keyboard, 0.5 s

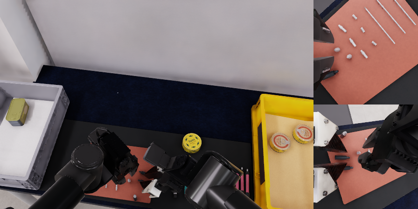R -37 950 314, -47 85 22, 42 0 91, 25. L -101 954 325, 3 100 4, 74 -5 67, 26. Camera 1001, 0 83 55, 100 0 0

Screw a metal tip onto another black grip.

R> a1 f18 x6 L> f18 w1 x9
